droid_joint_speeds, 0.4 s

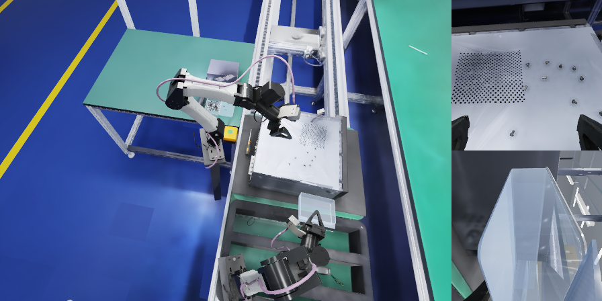R joints 9 104 20 74 -48 -97, 326 -130 135, 53 84 -12, 7 10 99, 30. L joints -14 56 47 -25 13 8, 303 197 253, 73 -41 -55, -48 -88 1, 84. Camera -42 -271 1035, 8 46 -88, 99 -17 0

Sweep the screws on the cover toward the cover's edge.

[0.17, 0.07, 0.10, 0.00, 0.22, -0.04, 1.00, 0.16, 0.25, -0.03, -0.03, 1.05, 0.78, 0.43]
